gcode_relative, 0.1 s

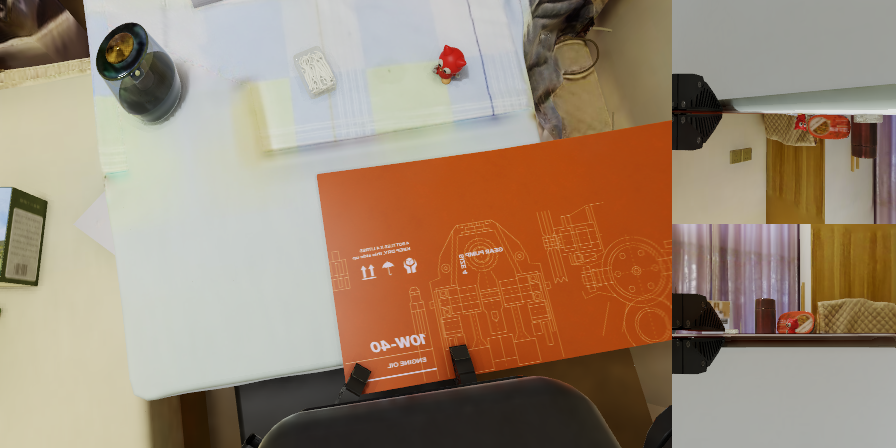R 88 -165 2, 100 0 0, 0 0 -100, 6. L 82 -4 2, 79 -62 0, 0 0 100, 2. Camera 170 20 774, 20 -3 -98, -16 -99 0

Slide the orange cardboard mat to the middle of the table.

T1 G91 G1 X0.4 Y0.7 Z0.0 A0.1 B-0.1 C0.2 S30.1
T2 G91 G1 X0.4 Y0.3 Z-0.1 A0.0 B0.0 C0.0 S0.0
